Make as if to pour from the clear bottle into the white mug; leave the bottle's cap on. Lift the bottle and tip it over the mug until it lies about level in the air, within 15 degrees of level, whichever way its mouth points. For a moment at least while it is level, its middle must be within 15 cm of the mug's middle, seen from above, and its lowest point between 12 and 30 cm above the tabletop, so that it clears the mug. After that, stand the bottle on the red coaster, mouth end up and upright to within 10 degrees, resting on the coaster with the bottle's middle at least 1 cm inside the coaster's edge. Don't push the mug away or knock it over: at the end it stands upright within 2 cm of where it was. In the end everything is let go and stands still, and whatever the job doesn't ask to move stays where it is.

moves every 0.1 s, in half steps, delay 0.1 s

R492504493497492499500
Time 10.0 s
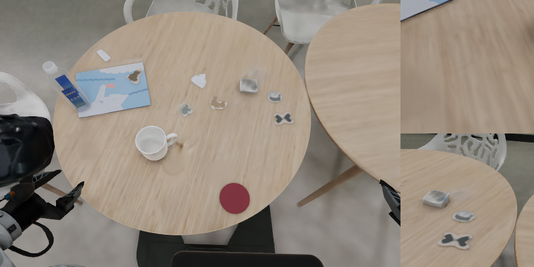C566 R614633287464529589593504537082e582642180 L416664293533558574591501458083e446647189

R484506486496482497500
R473512473493470495500e548450465
R466516463490462494500e560434459
R459526453487454491500
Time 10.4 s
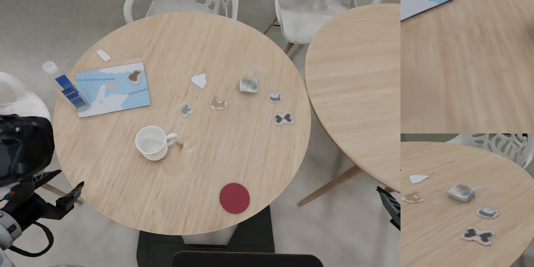C566 R609634283451532581586502551082e588637177 L416664293533558574591501458083e446647189

R458524451487450491500
R462520459488456490500e569412477
R465522461488460493500e566398476
R475520468488472495500
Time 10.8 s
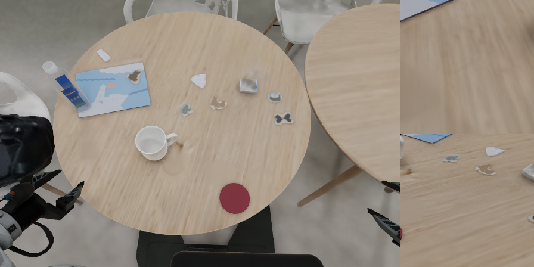C566 R601637274430541559565501576082e600623173 L416664293533558574591501458083e446647189

R485514478491480495500
R493506490497490499500e517470498
R497504495e507482496
R501504497
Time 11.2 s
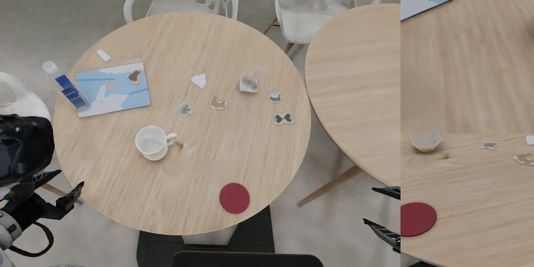C566 R598639271425544549555503583082e606613172 L416664293533558574591501458083e446647190

hold
hold
L495500518502492499500
L490502534504484498500
L486500563506474499500e507510514
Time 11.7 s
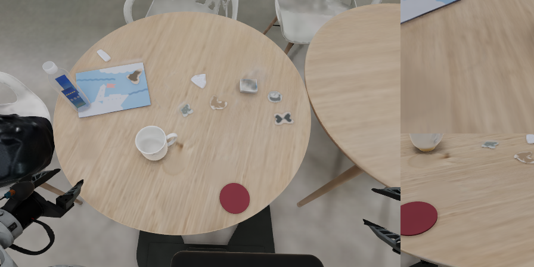C566 R598640270425544548555503583082e606613172 L414664295530558576593501462083e447647191

L480500581508466498500e514518529
L482502596508466498500
L480500608513462498500
L481496616513462498500
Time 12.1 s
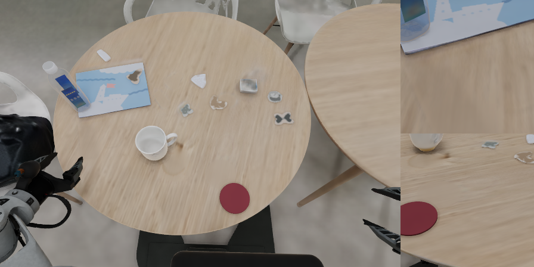C566 R598640270425544548555503583082e606613172 L409665312510554583599502487083e451652199

L481498616511464495500
L484494608511470495500
L488494597509474496500
L493494572505484497500
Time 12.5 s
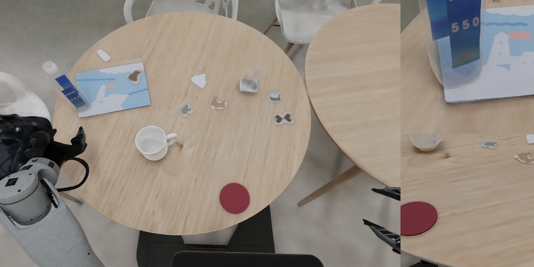C566 R598640270425544548555503583082e606613172 L403665332488549586599501513083e458658216

L499494552505490497500
L496498524502494499500e517502530
L503500510
hold
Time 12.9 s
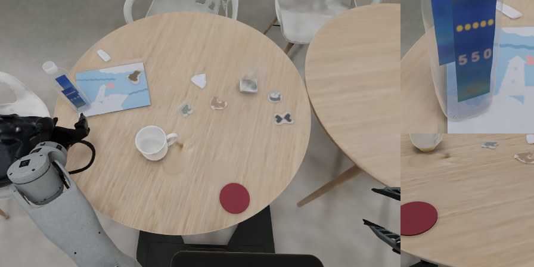C566 R598640270425544548555503583082e606613172 L402665341483547586598500519083e461659226

hold
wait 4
L503502514505494502500
L505502529508490503500
L510506551513482503500
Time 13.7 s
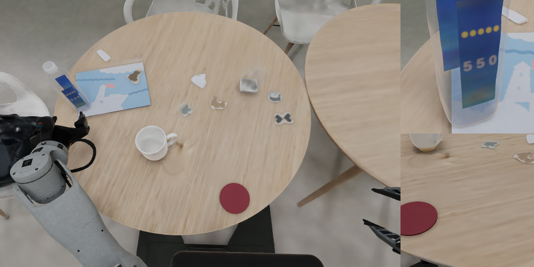C566 R598640270425544548555503583082e606613172 L402665343480545587597501522083e464659228

L504504567516474505500
L501504580520468504500
L490500583523466506500
L485500574520476504500
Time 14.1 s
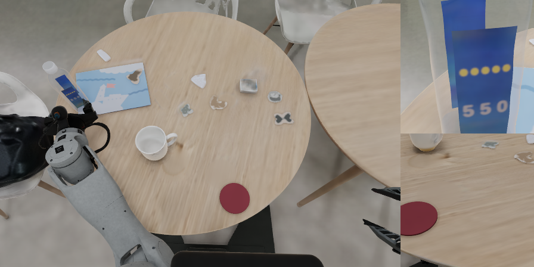C566 R598640270425544548555503583082e606613172 L399666355459533585590503542083e475657238

L484502562512484501500
L476496545506490499500e473496536
L480494537e465500524
L482494522
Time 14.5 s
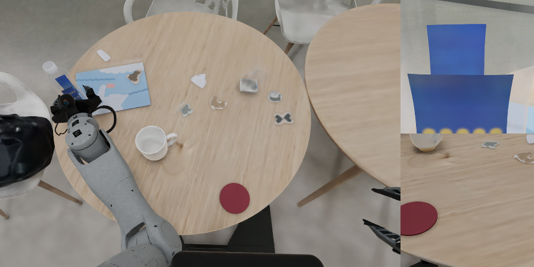C566 R598640270425544548555503583082e606613172 L396666366450526583585499552083e476654248

L490496516
L495496509501500502460
L497496504501500502460
L498498501500500500460
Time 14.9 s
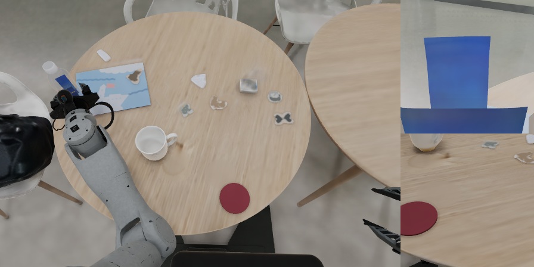C566 R598640270425544548555503583082e606613172 L395666369450526583586500552064e473654250

L498498501500500500460
L498498501500500500460
L498498501500500500460
hold
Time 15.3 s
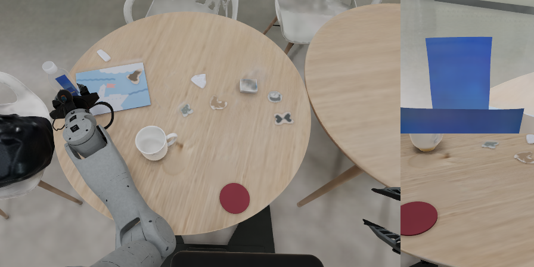C566 R598640270425544548555503583082e606613172 L394666369450526583586500552057e473654250

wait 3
L500478500
L500458500
L500422500
L500404500
L499410503
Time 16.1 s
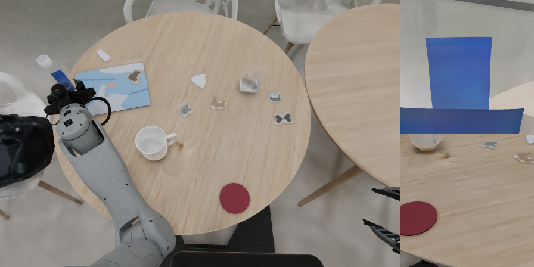C566 R598640270425544548555503583082e606613172 L395657369450528582586499552057e473654251

L496430502
L498464501
L498482501
hold
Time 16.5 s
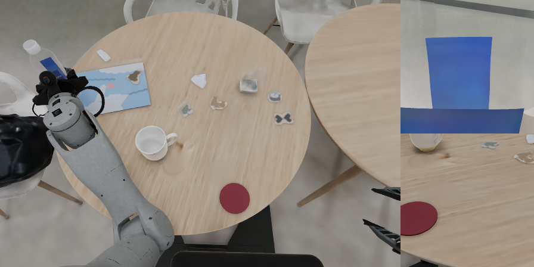C566 R598640270425544548555503583082e606613172 L394646369450526583586499552057e472653253

hold
L514494493500512500490
L529492486500522500490
L544492472499536503490
L560494464499550503490
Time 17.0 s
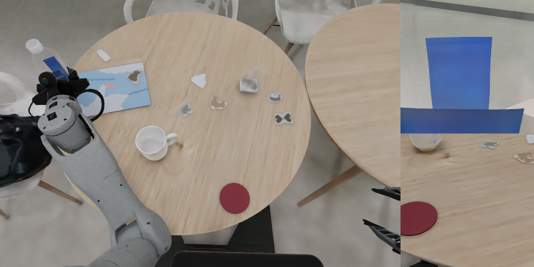C566 R598640270425544548555503583082e606613172 L400644368461526588591499541057e469655249

L566494457502558508490
L568496453504560512490
L566500452508558521490
L562500454513556527490
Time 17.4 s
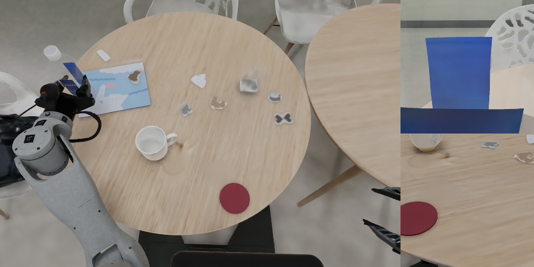C566 R598640270425544548555503583082e606613172 L416641361501521598600504499057e457658236

L559508457513554531490
L557508461512552534490
L556506464511550539490
L558504465510548544490
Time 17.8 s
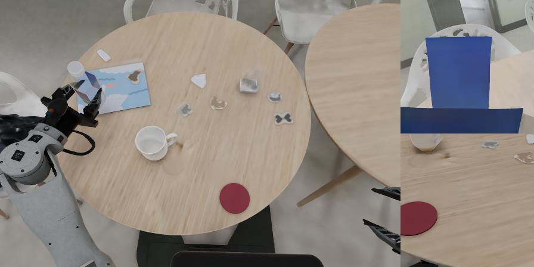C566 R598640270425544548555503583082e606613172 L430641353535515592588529462057e444656227

L557504467511544546490
L554504469510542548490
L552506470511538555490
L550502471513534558490
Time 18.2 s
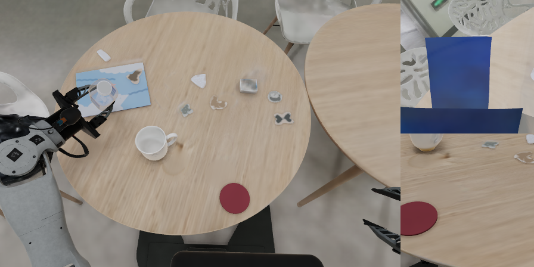C566 R598640270425544548555503583082e606613172 L442641346557523579556559442057e433652225

L548502472516528559490
L544500476519522562490
L535500481528514557490
L526498485536508556490
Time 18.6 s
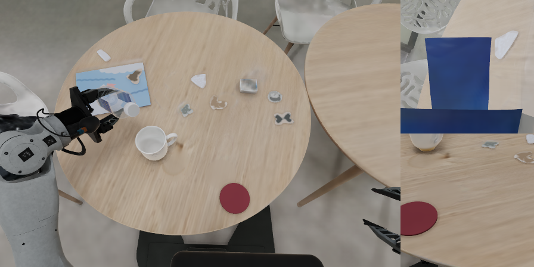C566 R598640270425544548555503583082e606613172 L451641341556539573514583445057e427649223

L515504490536502545490
L510504493534500537490
L504506496523500524490
L504504496515500517490
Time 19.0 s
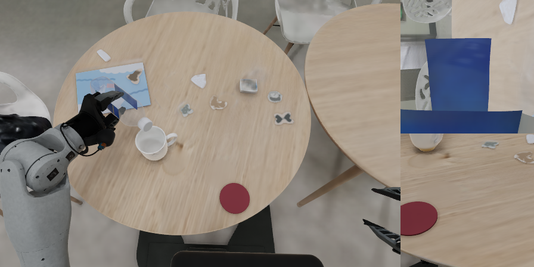C566 R598640270425544548555503583082e606613172 L453641340545536582484593468057e430650216

L501500497508500507490
hold
hold
hold
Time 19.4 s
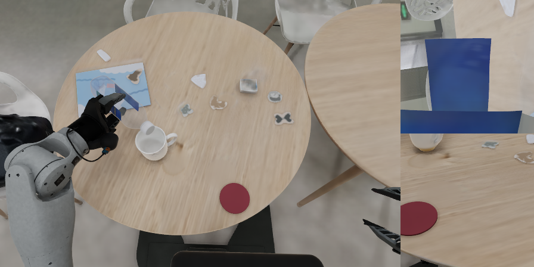C566 R598640270425544548555503583082e606613172 L453641340544534583479594472057e432650214

hold
L500500500494500492490
L504500498486500485490
L512496492474500475490
L522488485468500467490
L538482472464502462490
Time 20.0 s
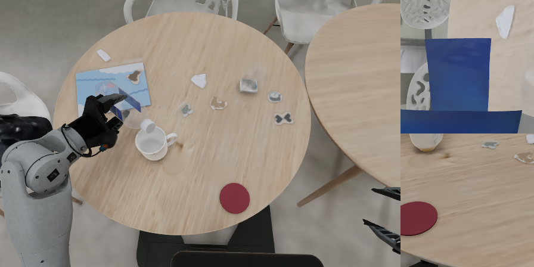C566 R598640270425544548555503583082e606613172 L456641338549539578493591459057e430650216

L553478463463506460490
L568474453464510462490
L577476449464512462490
L584480445463514465490e474486502
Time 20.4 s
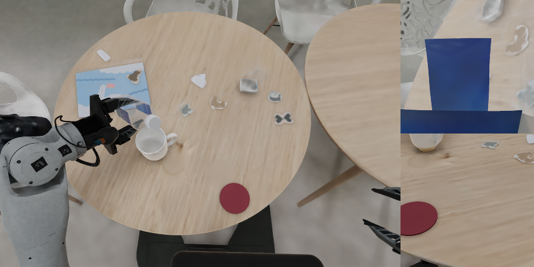C566 R598640270425544548555503583082e606613172 L467638330564542564516574435057e428649219

L587484441464516467490e470480497
L586494435463518471490
L591496435462518472490
L594498433462520472490e489492501
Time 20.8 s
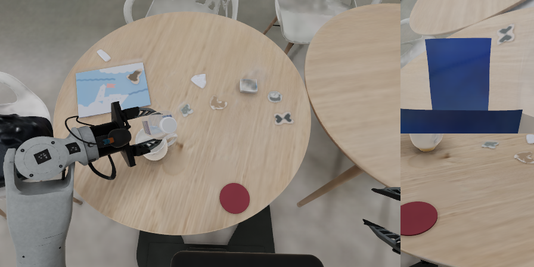C566 R598640270425544548555503583082e606613172 L485635317580539545523548416057e425648220

L596498433464520473490e487492500
L593512432463520478490
L597514430463520478490
L599520429466520481490
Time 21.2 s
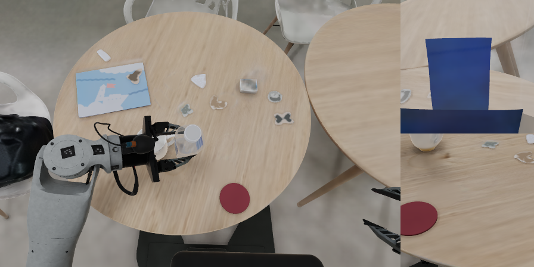C566 R598640270425544548555503583082e606613172 L504635304592533523517520404057e425648220

L601524428470520484490e518510496
L599538429479518490490e514506488
L596554428489516496490
L581560438495512498490
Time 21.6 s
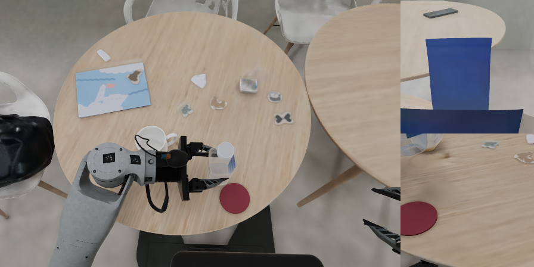C566 R598640270425544548555503583082e606613172 L524642291596527507507502400057e430650218

L567562447496508497490
L542554468
L526540476
L511522490
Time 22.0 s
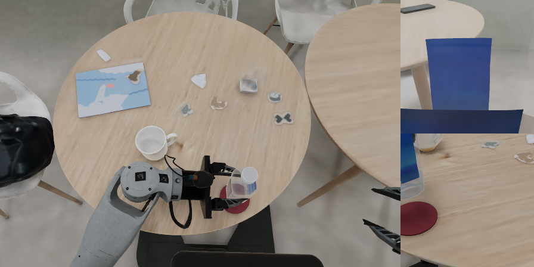C566 R598640270425544548555503583082e606613172 L535653282597526502502500400057e433651214

L505508493
hold
hold
L502512499
L502524499
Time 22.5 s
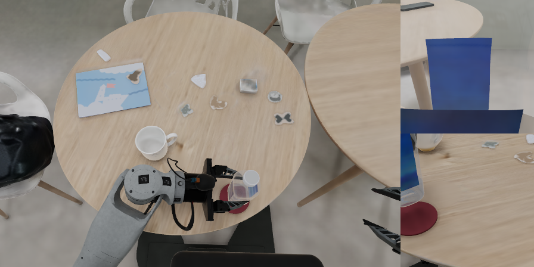C566 R598640270425544548555503583082e606613172 L536655281597526502502500400057e434651212

L500538500
L499544498
L499540498
L501532497
